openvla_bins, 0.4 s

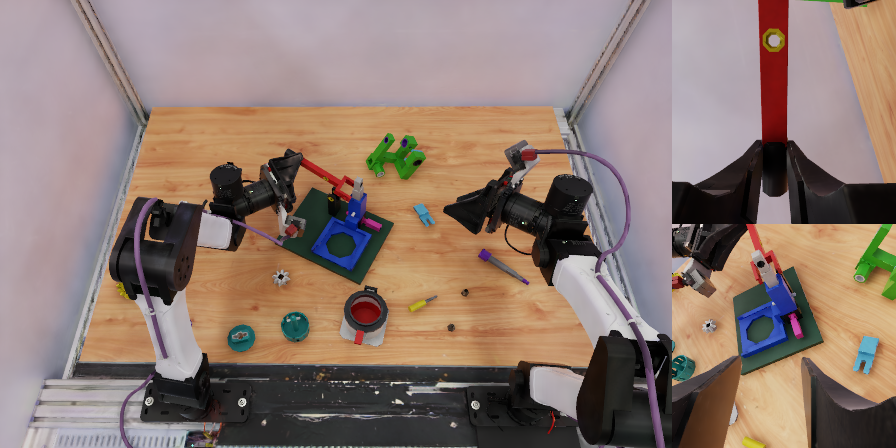R 226 -39 883, -77 -43 48, 63 -37 68, 47. L -81 -131 1017, 85 -39 36, -21 38 90, 18. Camera 954, -2 -52 -86

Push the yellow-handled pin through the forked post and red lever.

128 128 128 128 128 128 138 129 129 129 128 128 128 7
